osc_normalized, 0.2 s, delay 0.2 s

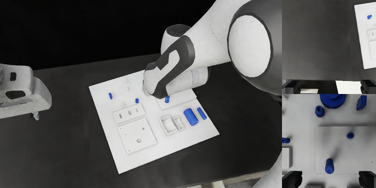R 480 -194 85, 0 0 -100, 18 -98 0, 78. L 328 249 298, -1 -2 -100, 2 -100 2, 78. Camera -8 16 796, 57 -12 -81, -21 -98 0

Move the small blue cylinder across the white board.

[0.000, 0.000, 0.000, 0.000, 0.000, 0.000, -1.00, 0.000, 0.000, 0.000, 0.000, 0.000, 0.000, -1.00]
